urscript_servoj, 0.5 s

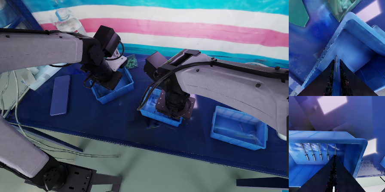R joints 50 123 90 -57 -1 60, 254 -4 17, -2 -1 -100, -18 -98 1, 3. L joints -14 105 62 -39 -7 4, 337 244 17, 17 8 -98, -31 -94 -13, 15. Camera 48 -6 550, 43 19 -88, 20 -97 -11
servoj([0.8756, 2.1515, 1.5658, -1.0006, -0.0099, 1.0434]) # right
rq_move(248) # right
servoj([-0.2511, 1.8267, 1.0816, -0.6772, -0.1257, 0.0770]) # left
rq_move(214) # left

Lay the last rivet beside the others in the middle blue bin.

servoj([0.8769, 2.1372, 1.5939, -1.0376, 0.0013, 1.0450]) # right
rq_move(207) # right
servoj([-0.2508, 1.8375, 1.0718, -0.6577, -0.1307, 0.0686]) # left
rq_move(238) # left
